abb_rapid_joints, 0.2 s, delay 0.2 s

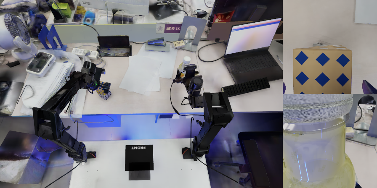R joints -1 100 34 57 -8 -1, 460 -282 127, 98 13 -16, 13 -99 0, 61. L joints -13 90 71 -47 3 3, 362 213 113, 34 -13 -93, -28 -96 3, 87. Camera -143 -30 951, 48 1 -88, -3 -100 -2
T_ROB_R: MoveAbsJ [-1.0,100.3,34.0,57.1,-8.0,-1.5], vmax, fine, tool0;
T_ROB_R: g_MoveTo 60.5;
T_ROB_L: MoveAbsJ [-13.5,90.1,70.9,-46.6,2.7,3.1], vmax, fine, tool0;
T_ROB_L: g_MoveTo 86.9;

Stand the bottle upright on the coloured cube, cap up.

T_ROB_R: MoveAbsJ [7.6,83.7,40.4,33.9,-6.9,-1.7], vmax, fine, tool0;
T_ROB_R: g_MoveTo 20.3;
T_ROB_L: MoveAbsJ [2.1,60.8,50.3,-36.6,20.7,18.5], vmax, fine, tool0;
T_ROB_L: g_MoveTo 87.8;
